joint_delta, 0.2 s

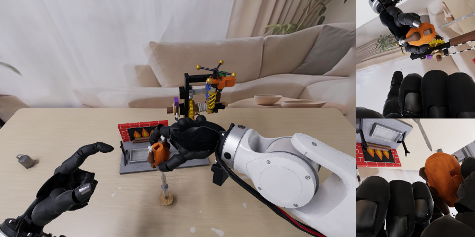R joints -61 -42 40 -118 -17 7 15, 394 33 264, -27 80 -53, -94 -33 -1, 40, tips -20 -121 204, 1 -176 207, -4 -123 119, -5 -129 104, 21 -117 97. L joints 131 -55 -89 -125 -8 -21 -1, 320 122 315, 7 -90 43, 98 -1 -18, 67, tips -42 116 206, -17 195 203, -4 127 108, 4 136 94, 15 128 80. Camera 161 -10 622, 70 1 -72, 0 -100 -1

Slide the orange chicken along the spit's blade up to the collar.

R501499497504497495503460t499500500i500500500r500500500l500500500 L500500500500500500500502t500500500i500500500
